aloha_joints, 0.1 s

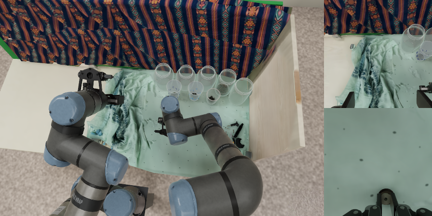R joints 109 -75 123 -138 -90 199, 400 60 24, 0 0 -100, 1 100 0, 16. L joints 72 -127 112 -102 -80 -17, 373 287 423, 48 2 -88, 2 -100 -2, 87. Camera 69 0 1186, 34 10 -93, 12 -99 -6
[1.263, -2.211, 1.956, -1.786, -1.400, -0.292, 0.99, 1.911, -1.312, 2.150, -2.406, -1.571, 3.477, 0.18]

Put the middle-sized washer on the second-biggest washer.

[1.263, -2.211, 1.956, -1.786, -1.400, -0.292, 0.99, 1.913, -1.300, 2.150, -2.420, -1.571, 3.478, 0.00]
